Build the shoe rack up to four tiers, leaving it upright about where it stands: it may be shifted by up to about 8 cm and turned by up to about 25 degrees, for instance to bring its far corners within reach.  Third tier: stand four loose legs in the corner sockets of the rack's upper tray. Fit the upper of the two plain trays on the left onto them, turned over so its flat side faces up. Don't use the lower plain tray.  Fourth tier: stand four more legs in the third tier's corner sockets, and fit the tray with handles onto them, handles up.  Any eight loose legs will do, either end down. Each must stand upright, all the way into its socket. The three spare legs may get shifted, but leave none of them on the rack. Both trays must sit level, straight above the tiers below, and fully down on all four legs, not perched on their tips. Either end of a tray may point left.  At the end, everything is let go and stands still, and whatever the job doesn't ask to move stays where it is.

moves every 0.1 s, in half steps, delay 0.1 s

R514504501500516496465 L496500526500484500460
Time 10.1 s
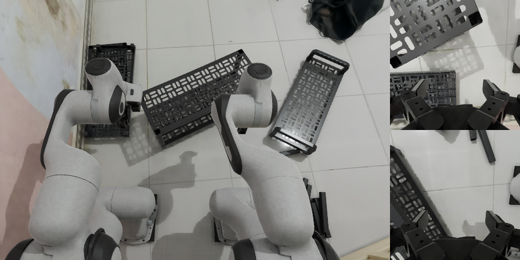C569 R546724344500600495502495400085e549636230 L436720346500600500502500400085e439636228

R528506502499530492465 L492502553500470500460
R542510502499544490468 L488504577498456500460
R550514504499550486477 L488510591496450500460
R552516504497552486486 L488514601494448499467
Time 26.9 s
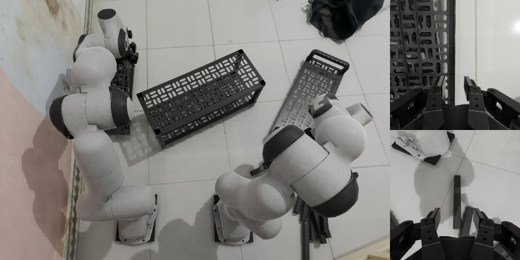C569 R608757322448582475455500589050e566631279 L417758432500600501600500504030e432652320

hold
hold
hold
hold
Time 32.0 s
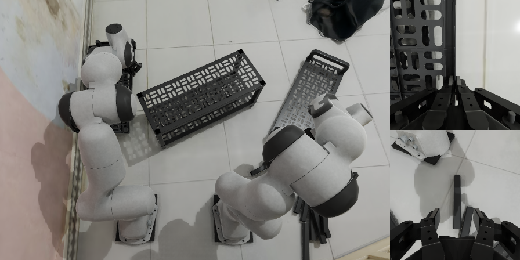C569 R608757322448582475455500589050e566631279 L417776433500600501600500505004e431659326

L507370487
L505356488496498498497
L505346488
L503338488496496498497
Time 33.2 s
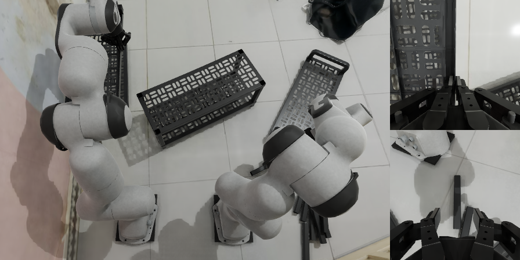C569 R608757322448582475455500589050e566631279 L418715426500600501600500509004e434641307

L514346423
L513346421
L513348421
L513348421496498500497
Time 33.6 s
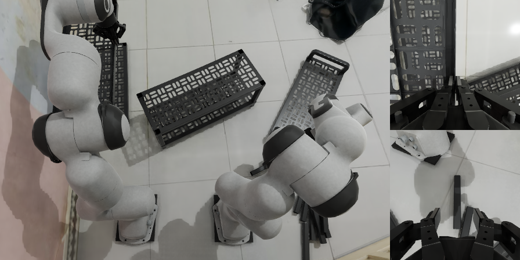C569 R608757322448582475455500589050e566631279 L420694417500600500600500510004e435636298

L511348421
L512348423
L512350423
L509390443
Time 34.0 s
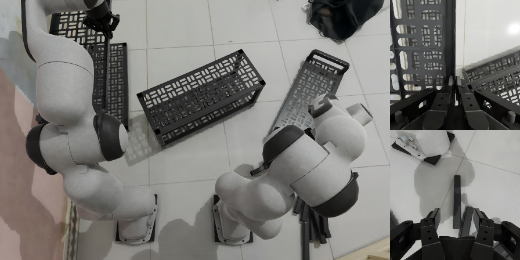C569 R608757322448582475455500589050e566631279 L421674407501600500599499511004e435633291

L507432463
L504468480
L503486486
L503490488494502500497
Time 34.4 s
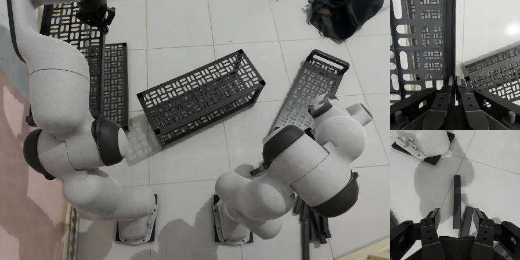C569 R608757322448582475455500589050e566631279 L422667404501600501599499511004e435633289

L503488488
L501486492
L500488496
L498492500
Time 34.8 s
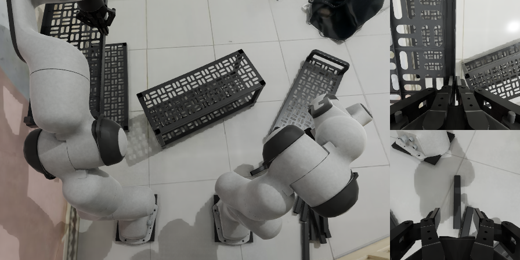C569 R608757322448582475455500589050e566631279 L422666402501600499599499511004e436633289

L496498502
L496500502
hold
hold
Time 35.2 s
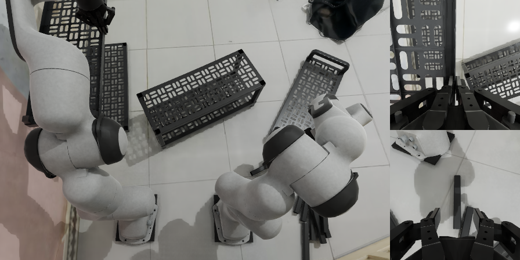C569 R608757322448582475455500589050e566631279 L422665402501600499599500511004e435633290

hold
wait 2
R485526493500500500493
R469550487500500500493
R456572480500500500495
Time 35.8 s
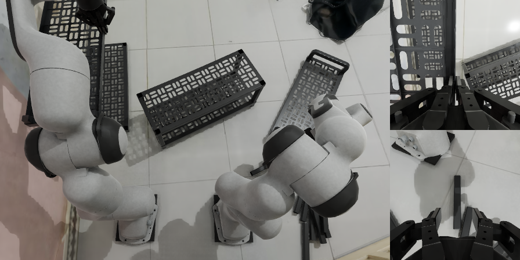C569 R607758321448582474455500590043e566631279 L422665403500600499599500511004e435633290

R448590478
R442598479
R442596483
R443596485
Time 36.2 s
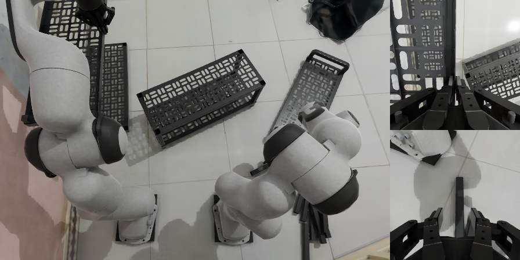C569 R600770317449581473455502589042e568632281 L422665403500600499599500510004e435633290

R447588486
R453580488
R463562493
R470554497
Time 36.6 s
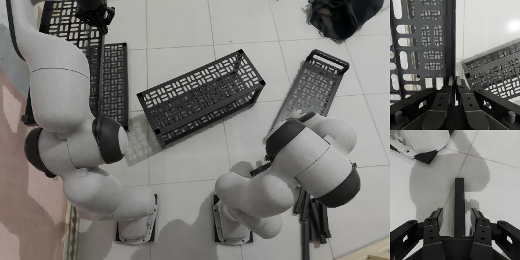C569 R594780314448581472455502589042e570633284 L422665403500600499599500510004e435633290

R474546498
R476542500506502500500
R476538500
R478536500
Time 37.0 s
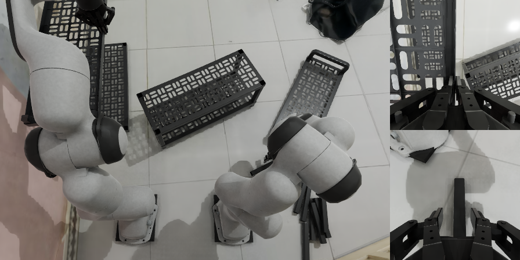C569 R591784313448581473456502590042e571634286 L422665403500600499599500510004e435633290

R484530501
R484528501
R484528501
R482530501
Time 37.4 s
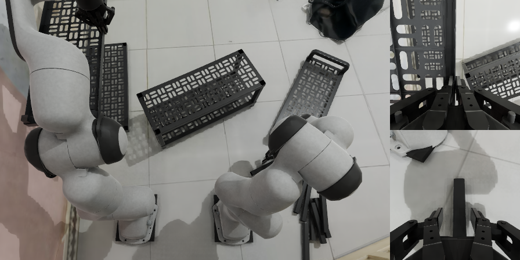C569 R590787312448581473456502590042e572635288 L422665402500600499599500510004e435633290

R484528501
R486524501
R490520503
R492516505
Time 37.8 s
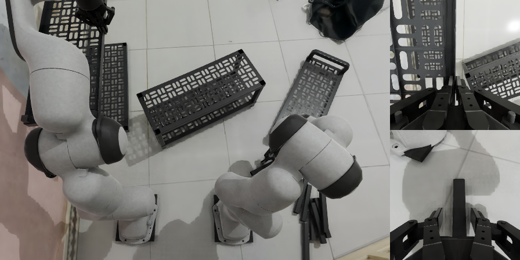C569 R589788311448581473456502590042e573636288 L422665402500600499599500510004e435633290

R492514505
R492514505504500500460
R492512503504500500460
R494510502502500500461
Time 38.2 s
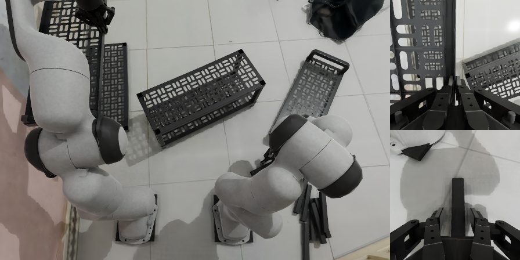C569 R588789312448582474456500590030e573636289 L422665402500600499599500510004e435633290

R496506500502500500470
R500502500500500500478
R500502500500500500479
R500502500500500500479
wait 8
R500480500
R500456500
R497414506
R491374511
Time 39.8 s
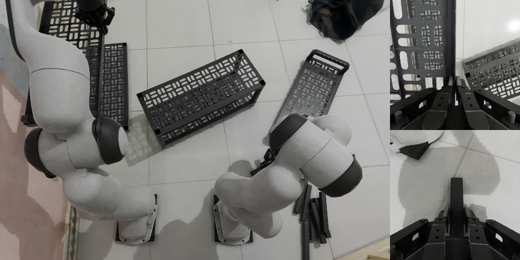C569 R587787313448581475455499589021e569634286 L422665402500600499599500510004e435633290

R480344530
R474330544
R464332553499496492490
R458340556499490490490
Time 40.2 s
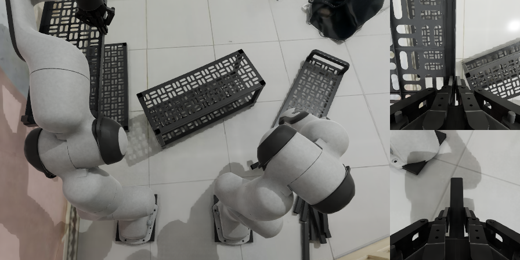C569 R584770319447581476455497589021e561630277 L422665402500600499599500510004e435633290

R454356554503478486490
R454368550504470482490
R455378544506464479490
R457384538506460477490
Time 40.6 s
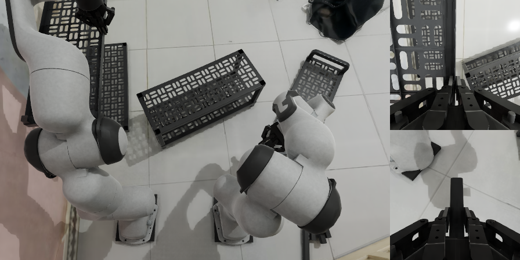C569 R576753330456586474442495582021e550628266 L422665402500600499599500510004e435633290

R462394531508456477490
R466402529510456477490
R468410527512454477490
R470416523514452479490e451510442
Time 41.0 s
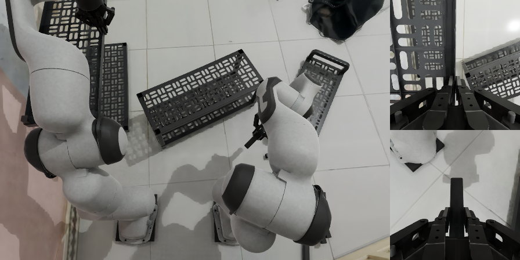C569 R568741339470591472425496566021e543628259 L422665402500600499599500510004e435633290

R472420520514452479490e455512444
R474420520514452481490
R472424520516452481490
R470426523519452482490
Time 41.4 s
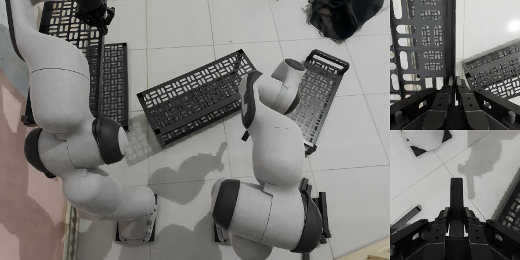C569 R561733346483596476411496545021e539629253 L422665402500600499599500510004e435633290

R468430525519452484490
R466434529521452484490
R466438531523452486490
R465440533523452486490
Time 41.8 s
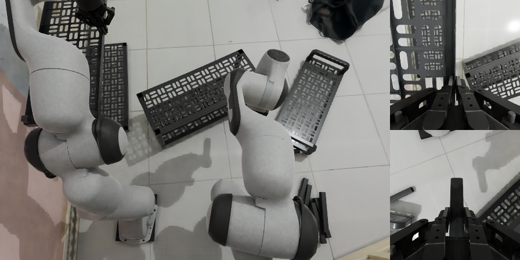C569 R552726352492598484402495521021e537631248 L422665402500600499599500510004e435633290

R463442533523454488490
R461442533525454490490
R458446532525454492490
R454450530526454494490
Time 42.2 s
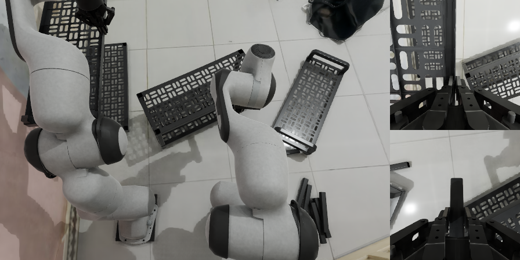C569 R543720359496600496400496496021e538631244 L422665402500600499599500510004e435633290

R450452530524454498490
R446454531524454500490
R444456531524454502490
R444456531524454504490
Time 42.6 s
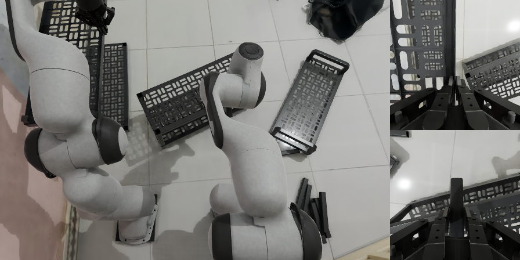C569 R534716365495600508404497471021e539632242 L422665402500600499599500510004e435633290

R440458529523454506490
R440460527521454508490
R438462525519454510490
R436466527519452512490
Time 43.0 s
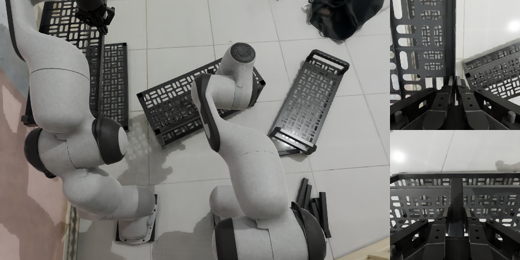C569 R522713370488598517415498448021e541632242 L422665402500600499599500510004e435633290

R436470529517452515490
R434472530517452515490
R432474532517452515490
R430474532515452515490
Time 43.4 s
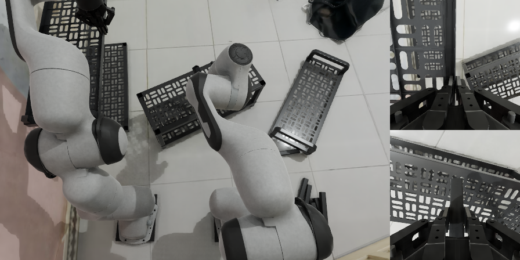C569 R511710374475594522430499428021e545631244 L422665402500600499599500510004e435633290

R428474530513452517490
R428476528512452519490
R426478526510452521490
R426480526510452521490
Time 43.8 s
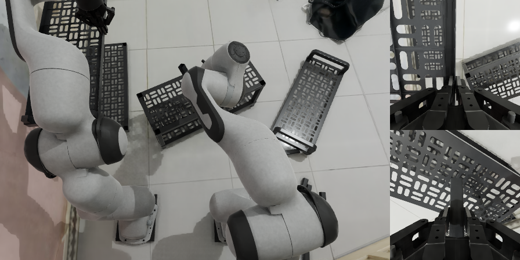C569 R499709377461590521450498413021e547629250 L422665402500600499599500510004e435633290

R424480524508452521490
R424480524508452521490
R422480525506450524490
R421478521506448524490
